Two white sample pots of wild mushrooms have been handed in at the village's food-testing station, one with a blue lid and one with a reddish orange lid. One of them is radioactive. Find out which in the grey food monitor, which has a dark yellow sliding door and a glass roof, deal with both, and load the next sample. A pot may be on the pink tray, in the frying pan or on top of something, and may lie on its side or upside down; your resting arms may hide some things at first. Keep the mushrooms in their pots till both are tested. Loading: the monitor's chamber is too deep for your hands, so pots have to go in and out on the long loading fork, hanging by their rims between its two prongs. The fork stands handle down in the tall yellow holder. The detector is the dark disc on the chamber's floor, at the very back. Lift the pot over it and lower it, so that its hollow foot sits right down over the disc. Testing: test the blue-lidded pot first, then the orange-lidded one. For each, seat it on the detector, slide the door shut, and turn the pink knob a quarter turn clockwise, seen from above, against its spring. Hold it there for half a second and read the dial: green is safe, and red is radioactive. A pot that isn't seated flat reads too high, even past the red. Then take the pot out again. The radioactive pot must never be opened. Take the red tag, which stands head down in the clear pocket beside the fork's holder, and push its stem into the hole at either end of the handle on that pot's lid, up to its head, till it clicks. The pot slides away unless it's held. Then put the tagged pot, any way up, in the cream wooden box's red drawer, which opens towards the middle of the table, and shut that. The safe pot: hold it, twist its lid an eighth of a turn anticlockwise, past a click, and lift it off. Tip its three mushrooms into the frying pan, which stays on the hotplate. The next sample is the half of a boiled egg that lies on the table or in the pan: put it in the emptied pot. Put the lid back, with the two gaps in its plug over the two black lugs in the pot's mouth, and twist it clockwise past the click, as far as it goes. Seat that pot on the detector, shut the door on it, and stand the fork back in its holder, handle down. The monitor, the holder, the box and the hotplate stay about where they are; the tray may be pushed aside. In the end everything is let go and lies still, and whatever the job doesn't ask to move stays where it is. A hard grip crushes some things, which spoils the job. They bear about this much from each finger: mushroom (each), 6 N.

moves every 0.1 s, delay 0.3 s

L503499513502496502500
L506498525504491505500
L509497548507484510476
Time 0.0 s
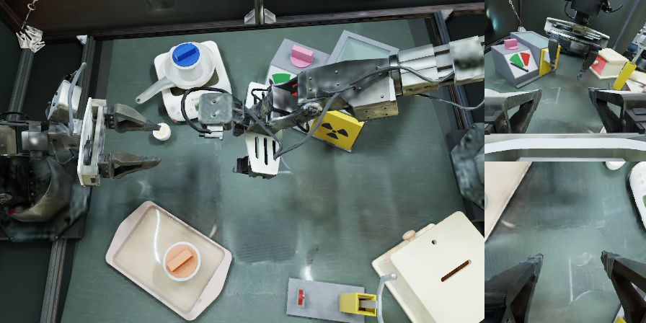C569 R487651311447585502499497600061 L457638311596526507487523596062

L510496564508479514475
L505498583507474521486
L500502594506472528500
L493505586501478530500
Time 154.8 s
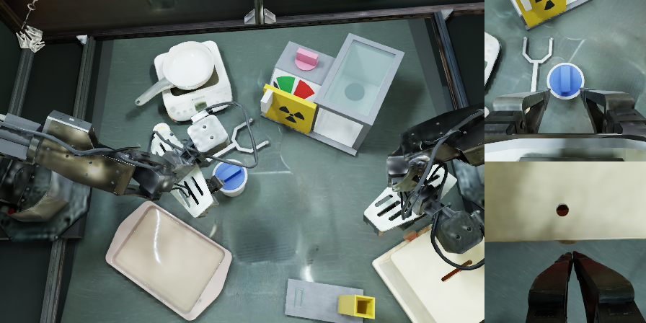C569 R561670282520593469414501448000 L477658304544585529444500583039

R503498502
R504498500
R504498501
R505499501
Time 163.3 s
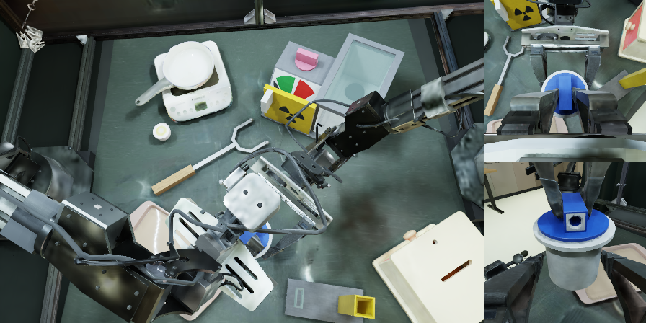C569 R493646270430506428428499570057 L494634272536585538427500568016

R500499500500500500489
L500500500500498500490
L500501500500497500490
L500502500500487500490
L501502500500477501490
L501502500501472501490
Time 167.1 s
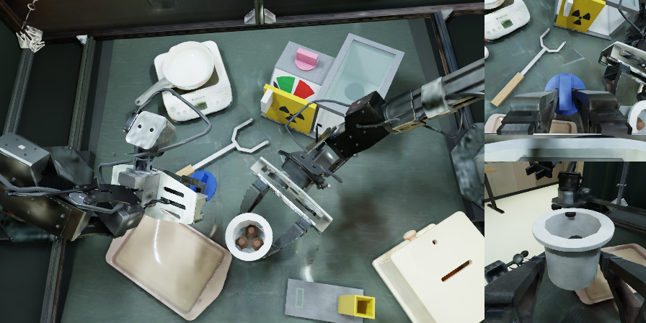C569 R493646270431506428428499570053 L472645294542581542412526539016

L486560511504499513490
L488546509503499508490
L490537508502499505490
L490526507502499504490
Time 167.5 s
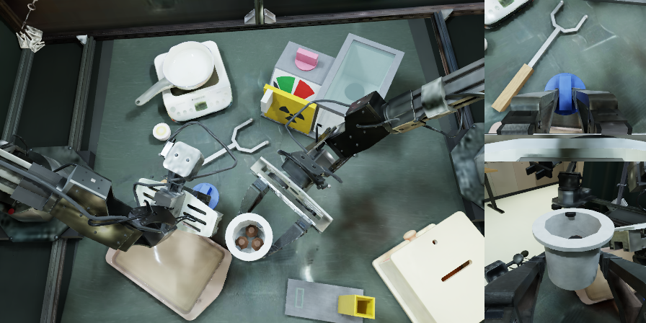C569 R493646270431506428428499570053 L470669296528584546410507543016

L490518507502498504490
L490513507502498504490
L490511506501498504490
L490510506501498504490
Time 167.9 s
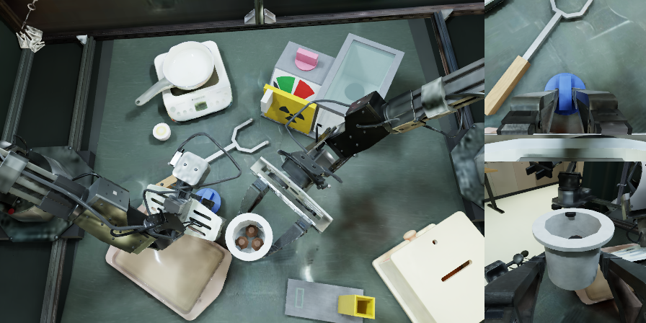C569 R493646270431506428428499570053 L470678296527584546410504544016

L490510506501498504490
L489511507501498504490
L492508505501499503490
L495504504
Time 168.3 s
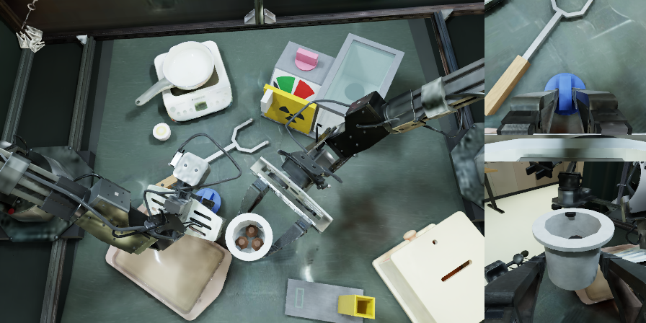C569 R493646270431506428428499570053 L469679296526584547410504544016

L497503502
L498501501
hold
hold
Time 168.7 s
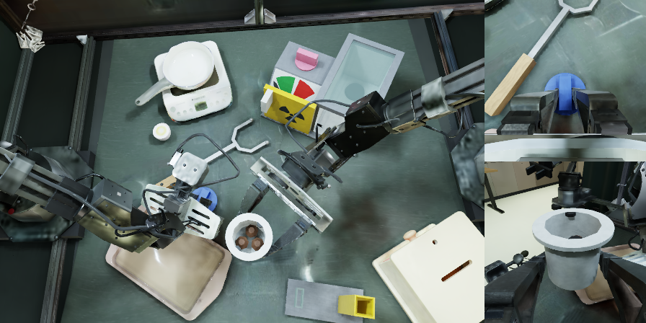C569 R493646270431506428428499570053 L467681298524585548410501543016

hold
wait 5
L500500500500500500522
L500500500500500500522
L501500499500500500517
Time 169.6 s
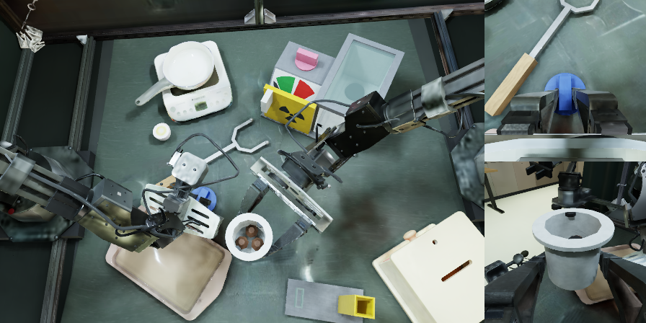C569 R493646270431506428428499570053 L467681298523585548410500543016

hold
hold
hold
hold
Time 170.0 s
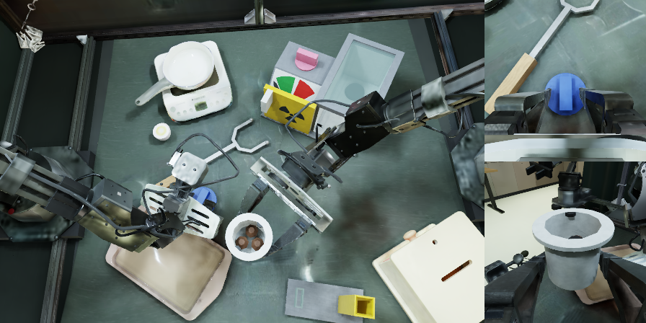C569 R493646270431506428428499570053 L467681298523585548410500543037

L497487497499498500500
L493473495498496499500
L487461505493488499522
L485455515488482498522
L481458534483473498512
L478463548480466498500
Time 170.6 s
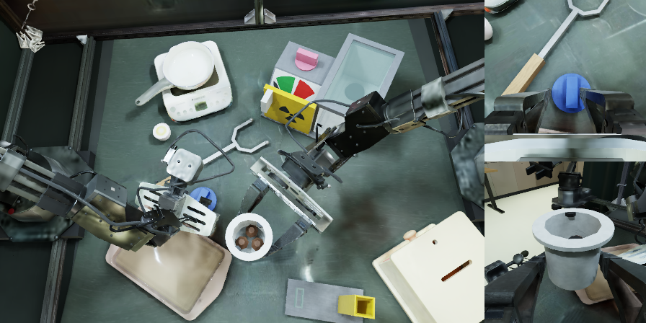C569 R493646270431506428428499570053 L464677298519586548408499539042

L476474552478464498500
L477482551479465497500
L478492548480467497500
L479498546481468498500
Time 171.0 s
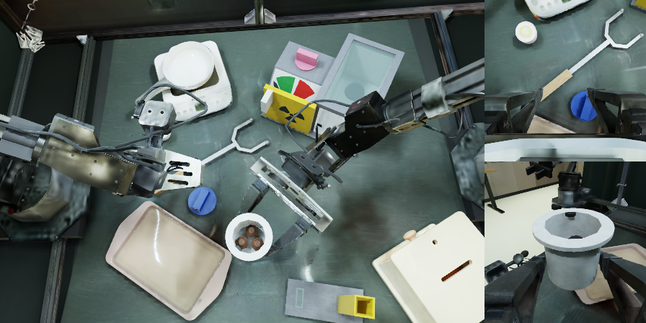C569 R493646270431506428428499570053 L456664310507594534400505506059

L482508540483473498500
L485515535485476497500
L492518524490484498500
L495518515494489499500
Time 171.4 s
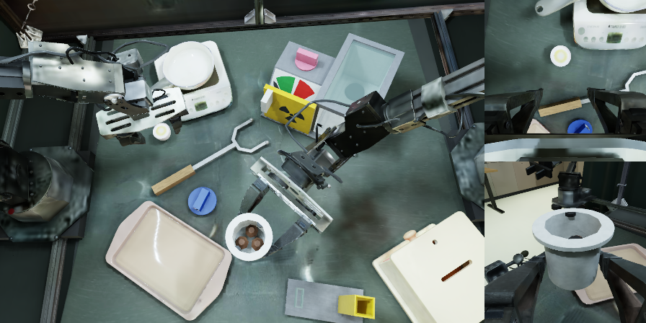C569 R493646270431506428428499570053 L447661326499599512406503465059

L498513505497496499500
L499507501
L500503500
hold
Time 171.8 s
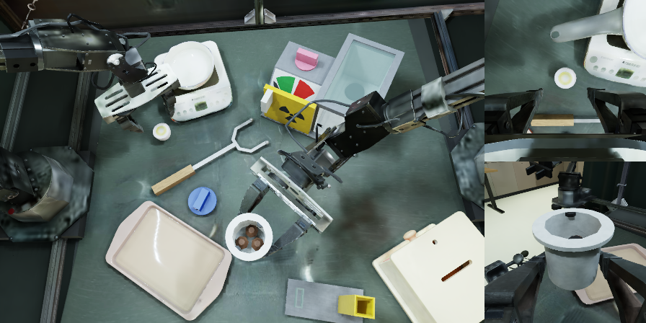C569 R493646270431506428428499570053 L444666334500600500415500447059

hold
hold
hold
hold
hold
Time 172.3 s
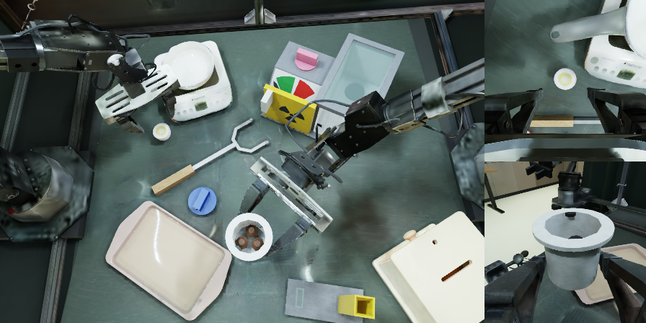C569 R493646270431506428428499570053 L444667334501600500415501447059

hold
L500505500
L500511501
L500521500
L500528499
L500528499
L500525499
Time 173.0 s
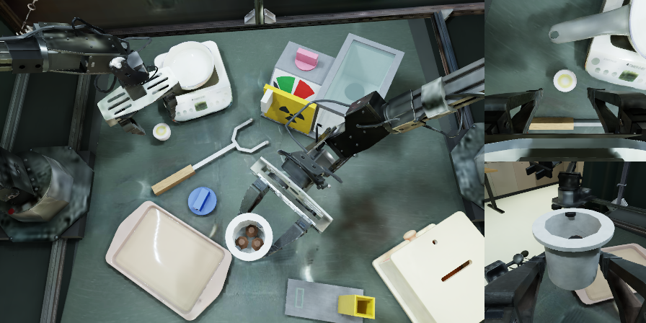C569 R493646270431506428428499570053 L444670335501600499415501447059

L500515500
L500508499
L500502499
hold
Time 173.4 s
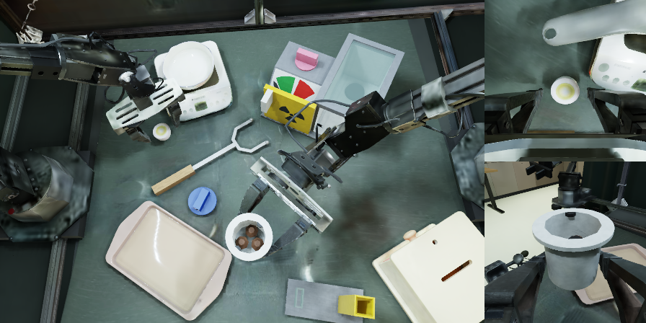C569 R493646270431506428428499570053 L444679334501600499415501447059

hold
hold
L500500499500500501471
L500500499500500501471
L500500499500500500482
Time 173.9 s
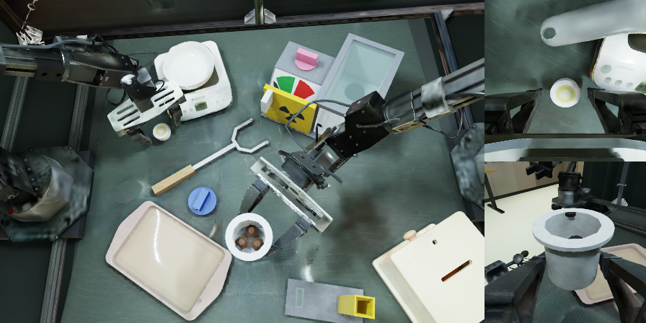C569 R493646270431506428428499570053 L444680334501600499415501447059

L501500500501500500493
L501500500501500500494
L500500500500500500494
R499500502 L500500500500500500504
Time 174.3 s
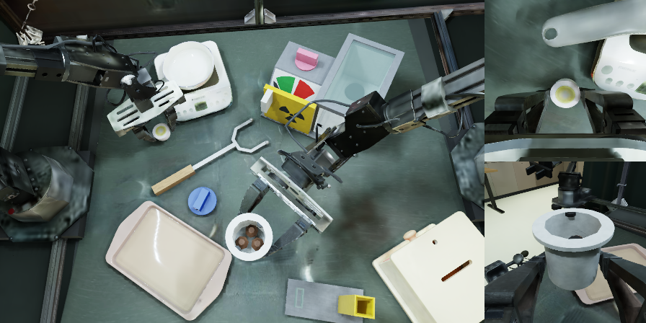C569 R493646270431506428428499570053 L444680334501600499415500447036

R499500503499501500490
R494496519496504496490 L500499500
R488491534493508493490
R481486554490512490490 L500491500
R478483563489513489490 L501482500
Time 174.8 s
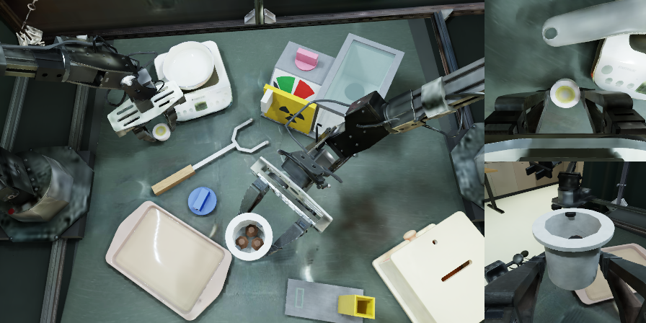C569 R493646270430506429428500570053 L444680334500600500415500447036

R476484568488514488490 L502473501
R476486568488514488490 L504469502
R477490567489514488490 L496471498
R477494567489514488490 L488475493
